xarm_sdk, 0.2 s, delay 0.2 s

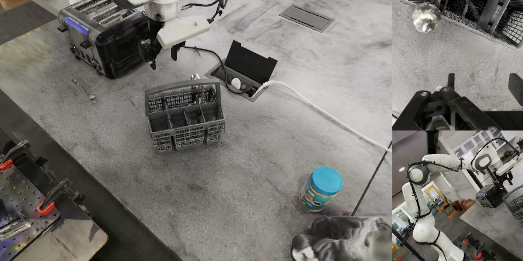R 617 -124 206, 1 10 -99, -96 26 2, 69. Camera 153 -614 750, 47 38 -80, 62 -78 0
arm.set_servo_cartesian([616.7, -123.8, 206.1, 179.0, 5.9, -105.3])
arm.set_gripper_position(665)

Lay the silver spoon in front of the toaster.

arm.set_servo_cartesian([651.6, -174.6, 198.4, 177.8, 1.5, -107.2])
arm.set_gripper_position(658)
